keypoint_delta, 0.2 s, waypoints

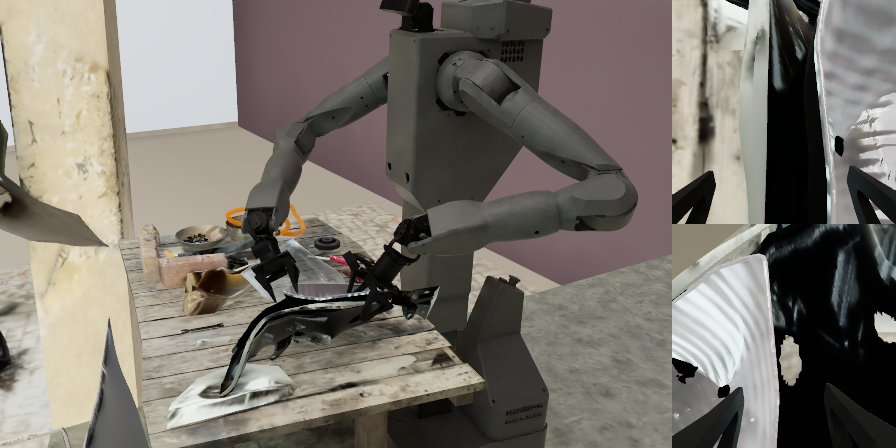R -126 752 1567, 36 53 -77, -90 43 -12, 54. L 50 743 1482, -59 80 -7, -29 -13 95, 89. Camera 894, 0 34 94, 100 0 0

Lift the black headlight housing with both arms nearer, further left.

R501502500506496501499501499 L500500500499499499499498499
